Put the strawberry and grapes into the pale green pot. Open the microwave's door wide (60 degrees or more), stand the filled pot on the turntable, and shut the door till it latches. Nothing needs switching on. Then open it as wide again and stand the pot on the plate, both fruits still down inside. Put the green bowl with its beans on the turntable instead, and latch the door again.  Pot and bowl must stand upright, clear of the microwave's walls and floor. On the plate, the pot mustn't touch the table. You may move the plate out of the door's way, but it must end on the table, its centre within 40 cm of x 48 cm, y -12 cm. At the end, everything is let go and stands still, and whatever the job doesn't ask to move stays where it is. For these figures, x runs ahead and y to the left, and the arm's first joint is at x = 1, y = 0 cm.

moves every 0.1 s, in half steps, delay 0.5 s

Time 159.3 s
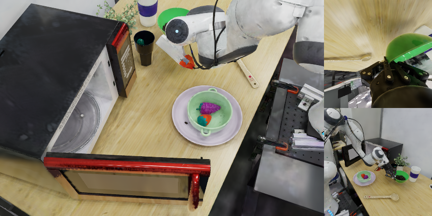C558 R532719478523568570426465558005e580602366

hold
R497500505
R497500503
R495500504
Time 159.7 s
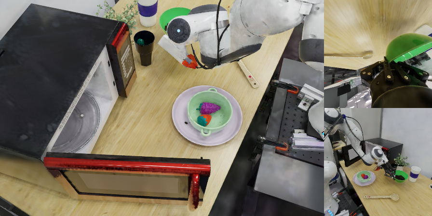C558 R534717476524568570425467558005e582600366

R498496492500496500495
R498492480500492500495
R502482453500480500495
R507474427499472502495
R509478426497474503495
R512478417495472506495
R511478413495470506495
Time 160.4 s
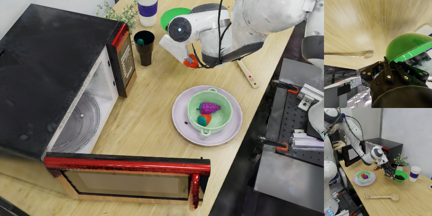C558 R534717476524568570424468557005e584598365

R511474413496468507495
R505476406496466507495
R499478402494466508495
R492480406496468507495
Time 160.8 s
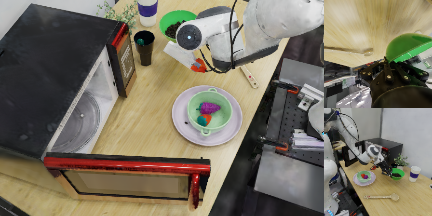C558 R535712466515566573416469545005e591594358

R482482407496468507495
R474482408496466507495
R467480412498466507495
R462480411498466507495
